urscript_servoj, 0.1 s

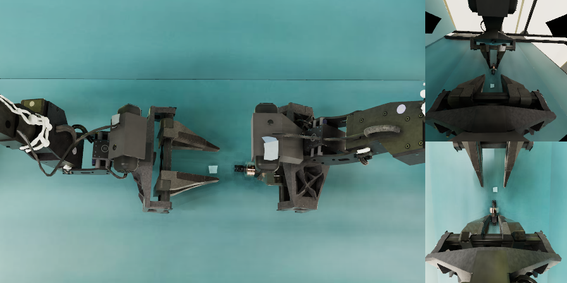R joints 0 7 46 8 7 -9, 2 -89 17, 0 50 -87, 100 0 0, 20. L joints 0 29 46 1 -63 -1, 2 -7 50, -1 -98 -22, -100 1 0, 41. Camera -187 -6 799, 29 0 -96, 1 -100 1
servoj([0.0057, 0.1253, 0.7980, 0.1453, 0.1191, -0.1508]) # right
rq_move(173) # right
servoj([-0.0055, 0.5139, 0.8066, 0.0242, -1.1026, -0.0172]) # left
rq_move(87) # left

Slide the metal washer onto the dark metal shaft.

servoj([0.0045, 0.1336, 0.7607, 0.1079, 0.1741, -0.1266]) # right
rq_move(255) # right
servoj([0.0013, 0.4429, 0.8737, 0.0301, -1.1076, -0.0176]) # left
rq_move(83) # left
